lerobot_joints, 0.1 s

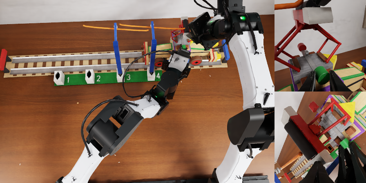R joints 2 115 118 -62 -22 58, 495 -176 247, 48 38 -79, -62 -50 -61, 0. L joints -46 138 83 58 -22 2, 485 -166 162, 91 -42 5, -42 -91 0, 18. Camera 29 22 899, 37 -1 -93, -4 -100 0
{"right_j1.pos": 1.7, "right_j2.pos": 115.0, "right_j3.pos": 118.1, "right_j4.pos": -61.5, "right_j5.pos": -21.5, "right_j6.pos": 58.2, "right_grip.pos": 0, "left_j1.pos": -46.4, "left_j2.pos": 137.6, "left_j3.pos": 82.9, "left_j4.pos": 57.9, "left_j5.pos": -21.6, "left_j6.pos": 2.2, "left_grip.pos": 19}

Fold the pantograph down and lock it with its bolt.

{"right_j1.pos": 2.0, "right_j2.pos": 116.9, "right_j3.pos": 114.1, "right_j4.pos": -60.3, "right_j5.pos": -19.3, "right_j6.pos": 58.1, "right_grip.pos": 0, "left_j1.pos": -46.3, "left_j2.pos": 137.6, "left_j3.pos": 82.8, "left_j4.pos": 58.0, "left_j5.pos": -21.7, "left_j6.pos": 2.0, "left_grip.pos": 12}
